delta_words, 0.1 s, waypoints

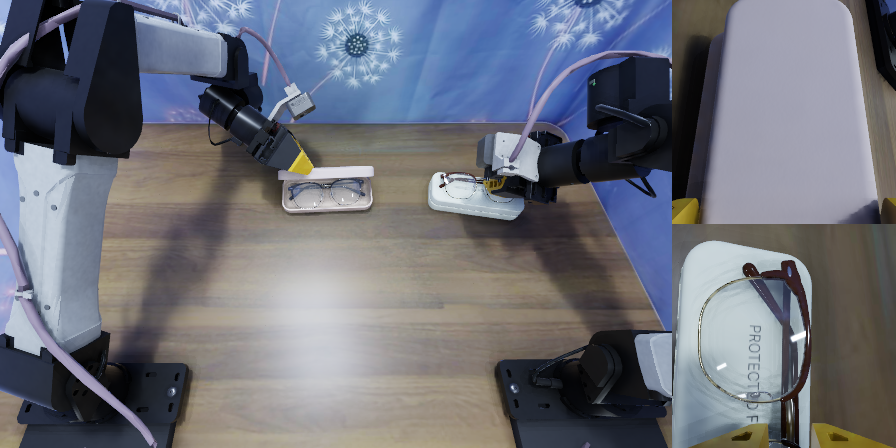R 257 423 323, -45 79 42, 11 -42 90, 14. L -49 434 351, 81 39 -43, 3 -77 -63, 63. Camera 498, 0 87 48, 100 0 0

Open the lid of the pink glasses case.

R right 0 tipaway 0 close 1 L away 1 tipaway 0 close 1
